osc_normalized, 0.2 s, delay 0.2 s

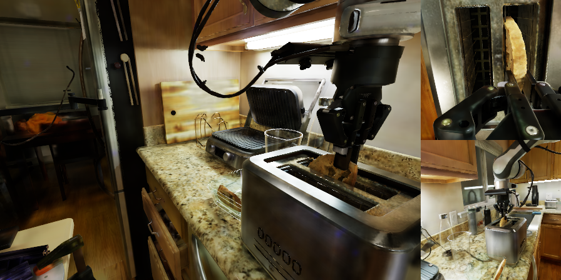R 579 -170 218, -2 1 -100, 100 -6 -2, 15. Camera 249 -345 351, 44 84 -30, 88 -47 -2

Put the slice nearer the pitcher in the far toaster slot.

[-0.001, 0.002, -0.039, 0.000, 0.000, 0.000, 0.68]
